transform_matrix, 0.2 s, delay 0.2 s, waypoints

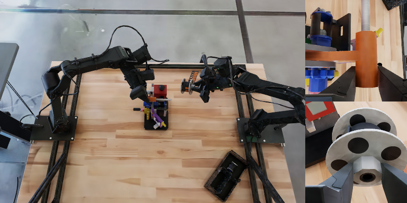R 173 -176 141, 18 73 -66, 92 -37 -16, 24. L 79 43 198, -56 -49 -66, -77 1 64, 18. Camera -300 14 1030, 41 1 -91, 1 -100 0
right matrix: 0.358 0.917 0.179 0.173 0.574 -0.367 0.732 -0.176 0.737 -0.159 -0.657 0.141; gripper: 0.024
left matrix: 0.314 -0.766 -0.561 0.079 -0.869 0.006 -0.495 0.043 0.383 0.643 -0.664 0.198; gripper: 0.018

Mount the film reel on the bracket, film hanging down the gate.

right matrix: 0.559 0.820 0.119 0.163 0.374 -0.377 0.847 -0.161 0.740 -0.430 -0.517 0.151; gripper: 0.000
left matrix: 0.325 -0.764 -0.558 0.079 -0.867 -0.005 -0.497 0.044 0.377 0.646 -0.664 0.199; gripper: 0.000
